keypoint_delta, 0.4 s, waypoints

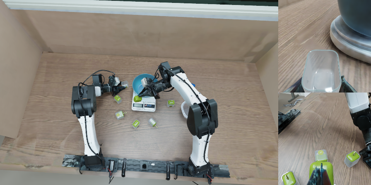R 4 719 354, -87 40 -28, -30 2 95, 3. L -115 905 521, 89 30 35, 37 -2 -93, 34. Camera 928, 0 89 46, 100 0 0

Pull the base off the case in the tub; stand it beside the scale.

R500500500498500504501500496 L499501501511500475490500527
